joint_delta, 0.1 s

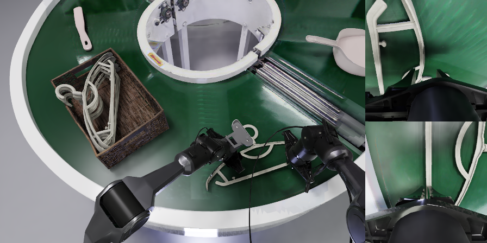R joints 8 98 -57 2 52 77, 302 -271 43, 7 2 -100, 96 29 7, 5. L joints -46 120 -89 -5 36 14, 336 -89 55, 39 -41 -83, 82 55 12, 34. Camera 3 10 879, 48 7 -87, 1 -100 -7

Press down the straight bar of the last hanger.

R500513509501471493501
